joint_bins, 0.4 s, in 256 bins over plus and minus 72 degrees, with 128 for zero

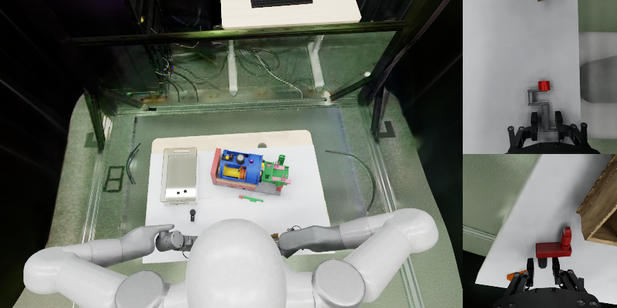R joints 63 55 -126 -126 -38 62 60, 202 -263 28, 19 -31 -93, 85 53 0, 25. L joints -57 61 116 -117 -32 21 -10, 193 99 25, 3 -52 -85, -100 -7 1, 24. Camera 30 4 1229, 43 -1 -90, -6 -100 -2

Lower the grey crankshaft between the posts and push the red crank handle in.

121 129 133 132 125 125 128 89 130 124 128 131 127 128 130 85
